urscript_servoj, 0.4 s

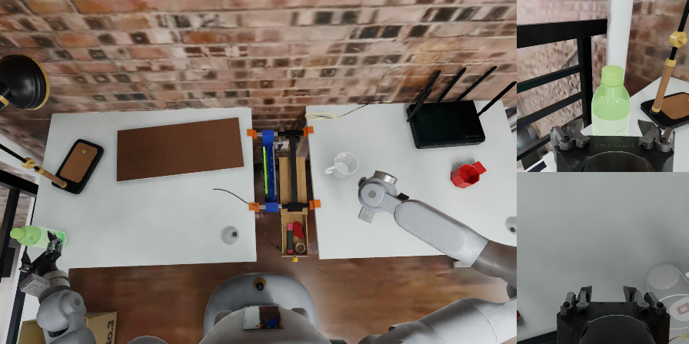R joints 19 22 -82 112 -44 6 -68, 448 -403 90, 33 -30 -89, 48 87 -11, 50. L joints 116 -67 -77 -113 -55 21 -20, 294 696 138, 66 62 -43, 68 -73 1, 85. Camera 168 5 1148, 31 -1 -95, -4 -100 0
servoj([0.3338, 0.3809, -1.4271, 1.9573, -0.7678, 0.1000, -1.1945]) # right
rq_move(130) # right
servoj([2.0242, -1.1692, -1.3428, -1.9757, -0.9576, 0.3723, -0.3420]) # left
rq_move(41) # left

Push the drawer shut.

rq_move(129) # right
servoj([2.1002, -1.2031, -1.3587, -2.0516, -0.9841, 0.3555, -0.3579]) # left
rq_move(39) # left
